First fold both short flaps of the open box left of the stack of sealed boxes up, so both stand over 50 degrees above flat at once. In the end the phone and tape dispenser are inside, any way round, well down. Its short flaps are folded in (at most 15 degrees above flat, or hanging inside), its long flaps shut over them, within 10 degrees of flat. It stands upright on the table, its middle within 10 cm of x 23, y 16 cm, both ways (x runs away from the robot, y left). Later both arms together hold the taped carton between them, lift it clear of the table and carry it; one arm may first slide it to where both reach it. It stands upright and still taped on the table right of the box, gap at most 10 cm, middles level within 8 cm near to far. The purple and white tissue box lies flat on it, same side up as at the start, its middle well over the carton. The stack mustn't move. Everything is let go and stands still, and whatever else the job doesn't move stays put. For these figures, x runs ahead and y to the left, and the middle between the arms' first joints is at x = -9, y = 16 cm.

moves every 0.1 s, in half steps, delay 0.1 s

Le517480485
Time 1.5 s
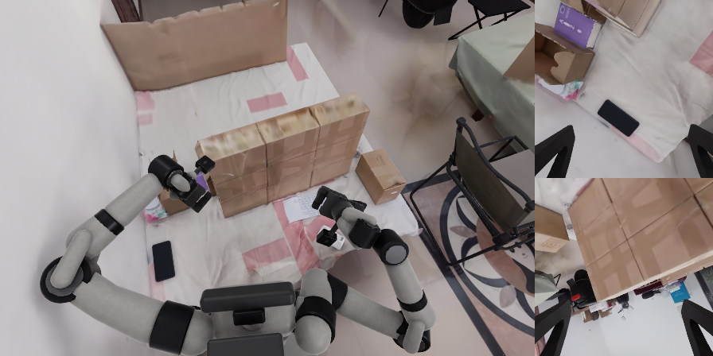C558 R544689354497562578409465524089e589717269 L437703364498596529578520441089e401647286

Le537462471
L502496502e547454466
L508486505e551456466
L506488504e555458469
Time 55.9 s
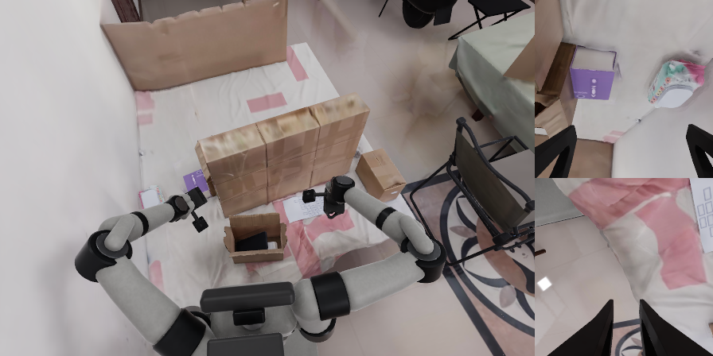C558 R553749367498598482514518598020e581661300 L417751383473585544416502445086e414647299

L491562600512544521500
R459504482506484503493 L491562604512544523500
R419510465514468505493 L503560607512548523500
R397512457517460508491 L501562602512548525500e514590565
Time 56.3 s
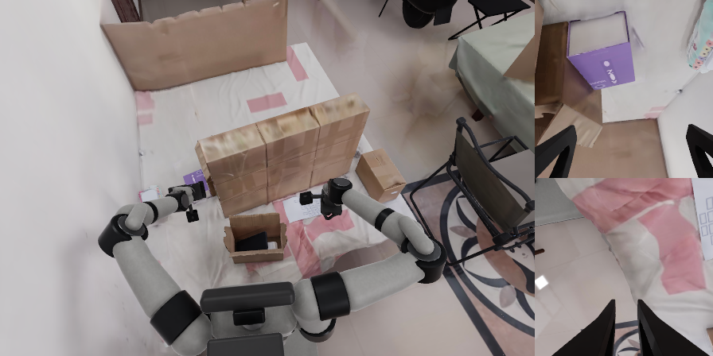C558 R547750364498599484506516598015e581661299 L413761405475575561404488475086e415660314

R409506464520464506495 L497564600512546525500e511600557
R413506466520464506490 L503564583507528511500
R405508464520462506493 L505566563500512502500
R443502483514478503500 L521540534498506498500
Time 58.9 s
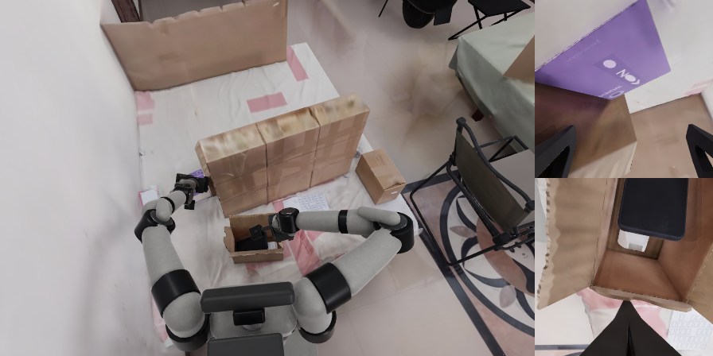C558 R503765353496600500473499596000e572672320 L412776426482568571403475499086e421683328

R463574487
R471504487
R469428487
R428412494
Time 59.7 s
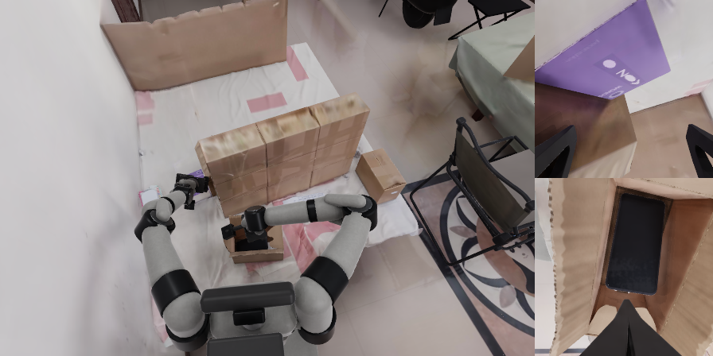C558 R477758351497600499474500596000e551678337 L412776426482568571403475499086e421683328

R371484477e382520540
R374500475e381518528
R377510481
R413550483
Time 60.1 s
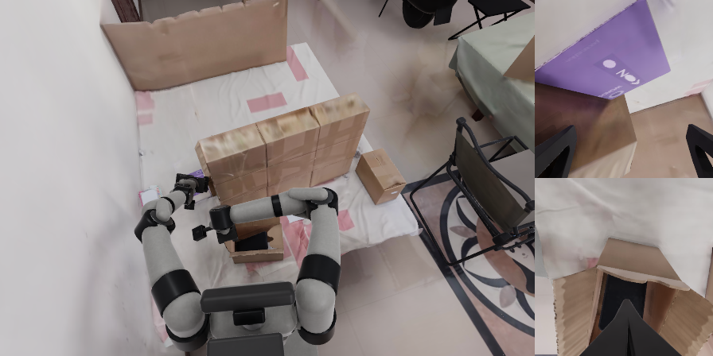C558 R453757350497600499473500596000e531685344 L412776426482568571403475499086e421683328

R452590480
R515558487
R549496494e549468496
R562466503e565438492
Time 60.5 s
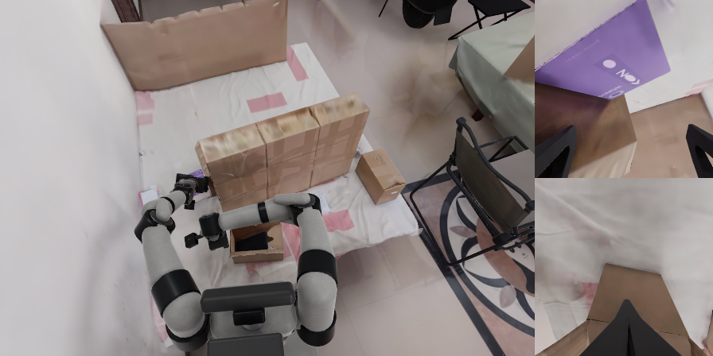C558 R452766347496600497472502596000e527690344 L412776426482568571403475499086e421683328

R573474514
R572508506
R568530502
R548554498
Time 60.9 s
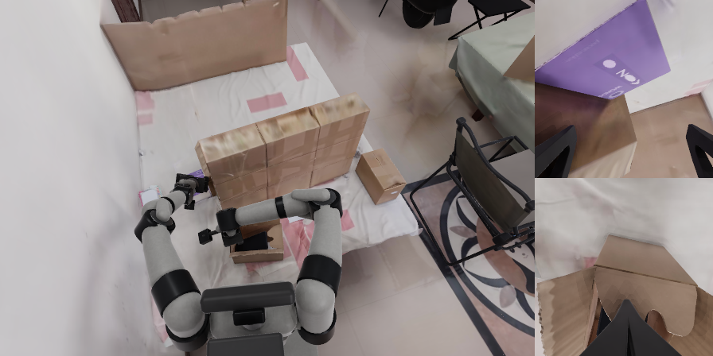C558 R465766349496600498472501596000e538683342 L412776426482568571403475499086e421683328

R530568499
R525498490e523480490
R529418488e536424475
R553400472
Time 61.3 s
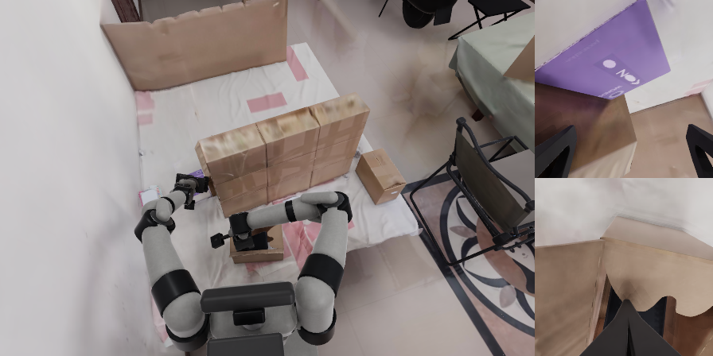C558 R472769349497600498473501596000e544683340 L412776426482568571403475499086e421683328

R583436441
R581492399494502497500
R549508396
R515562415e499546510
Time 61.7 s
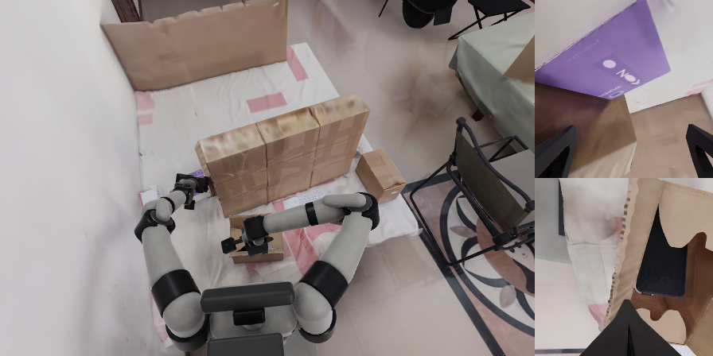C558 R485758334496600501473498596000e556674333 L412776426482568571403475499086e421683328

R507608444494498501500e478556520
R497550512
R484474541
R486446569
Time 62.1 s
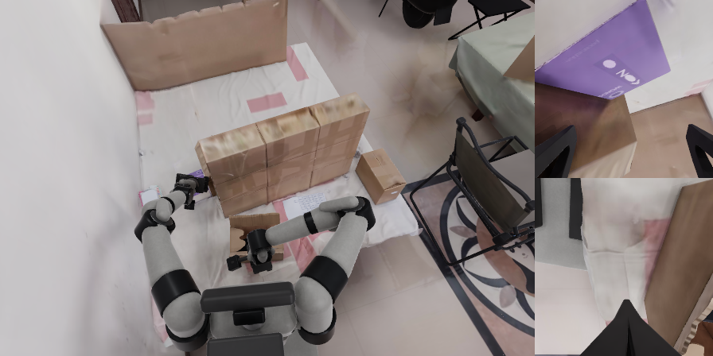C558 R485767331495600498472501596000e555678334 L412776426482568571403475499086e421683328

R498458572
R498488574
R494508572
R496542552
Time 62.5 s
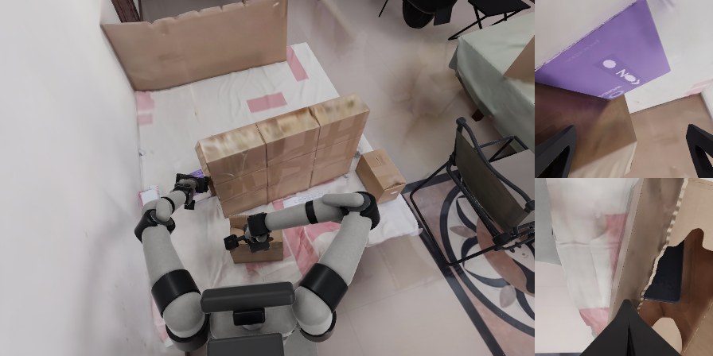C558 R485763348495600500473499596000e554670333 L412776426482568571403475499086e421683328

R491564529
R495512512492498499500
R493440511492498499500
R485420557
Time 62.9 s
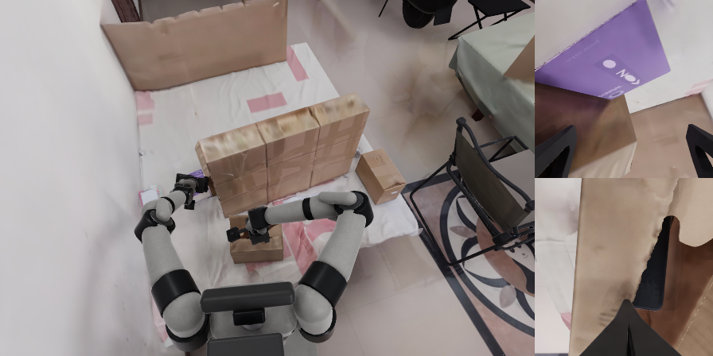C558 R484765355496600498473501596000e552671334 L412776426482568571403475499086e421683328

R491446588
R500482594
R489492581
R482510569
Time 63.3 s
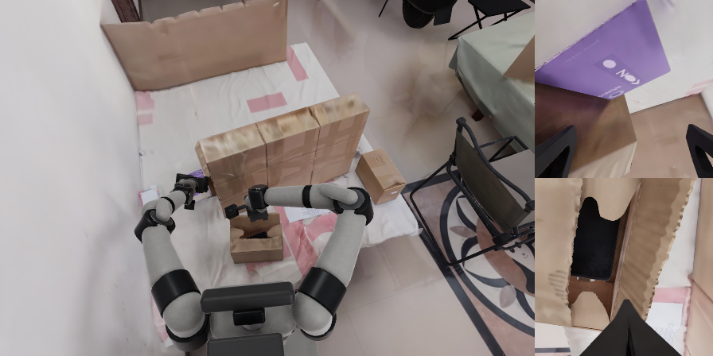C558 R483757374496600499474499596000e549666334 L412776426482568571403475499086e421683328

R487528559
R490572527494498499500
R490602505
R491552461494496501500e507540511
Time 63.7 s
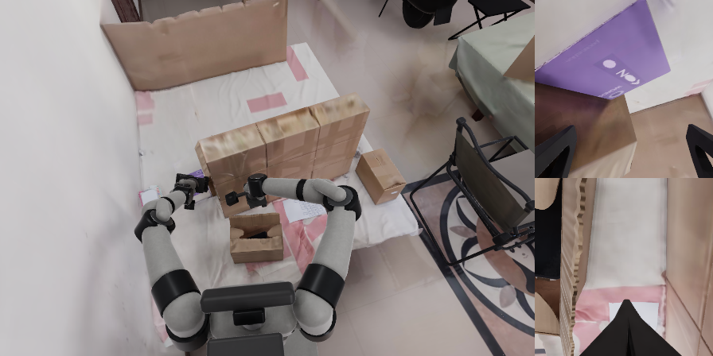C558 R482767385496600500474499597000e545670337 L412776426482568571403475499086e421683328

R496488431e527494490
R498450430
R505454438
R508486430
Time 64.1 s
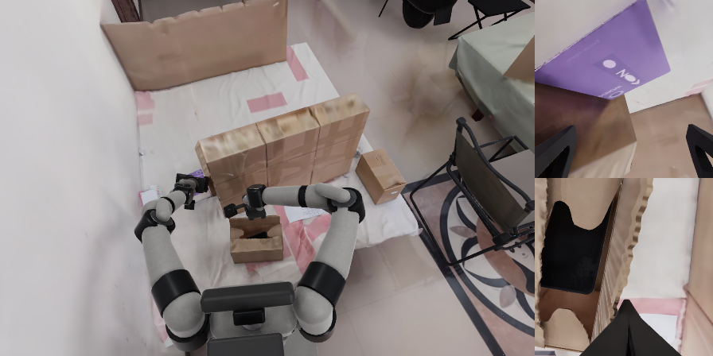C558 R482763371495600498472501596000e549672336 L412776426482568571403475499086e421683328

R506508426
R509544437
R506570448
R505512462
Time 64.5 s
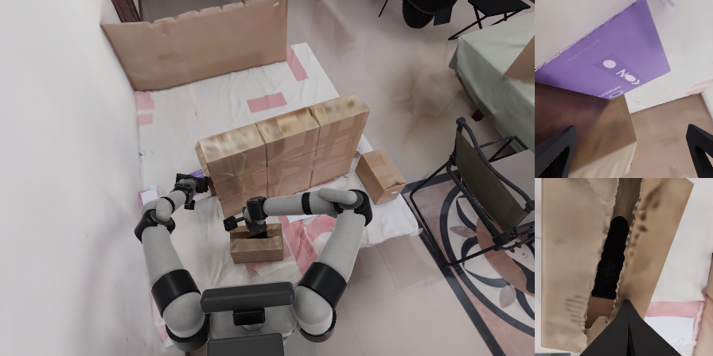C558 R484769360495600500473499596000e552670334 L412776426482568571403475499086e421683328

R499440466
R493434489
R502478500e506492495
R509508489494502497500
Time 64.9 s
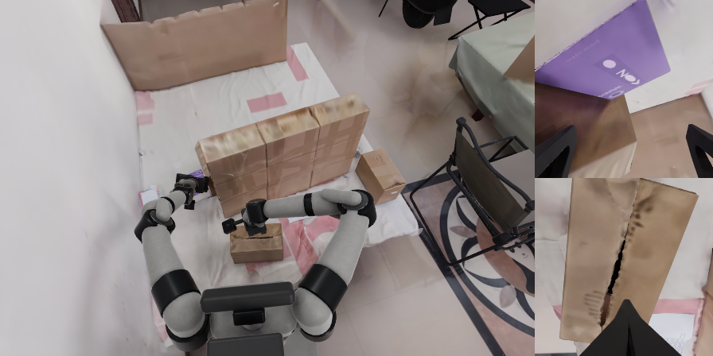C558 R483761357495600500472498596000e553669333 L412776426482568571403475499086e421683328

R505508488
R499502490
R499502490
R499502492
